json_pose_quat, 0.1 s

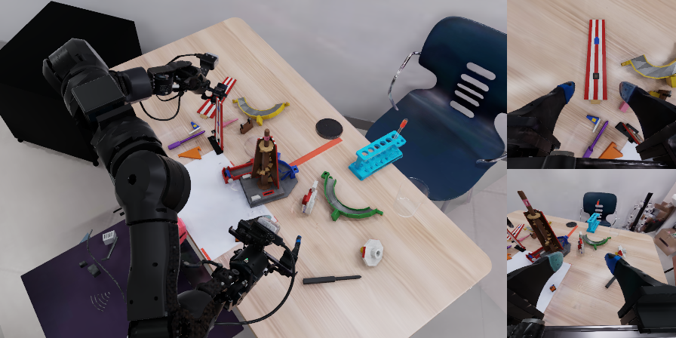R 225 -229 202, 92 30 -26, 32 -95 0, 71. L 364 322 63, 46 27 -84, 49 -87 -1, 73. Camera -98 -572 1094, 33 47 -82, 83 -56 1
{"right": {"position": [0.225, -0.229, 0.202], "rotation": [0.096, -0.783, -0.127, -0.601], "gripper": 0.071}, "left": {"position": [0.364, 0.322, 0.063], "rotation": [0.077, -0.929, -0.240, -0.269], "gripper": 0.073}}

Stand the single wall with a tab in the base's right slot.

{"right": {"rotation": [0.097, -0.783, -0.127, -0.601]}, "left": {"position": [0.362, 0.321, 0.058], "rotation": [0.077, -0.930, -0.241, -0.267]}}
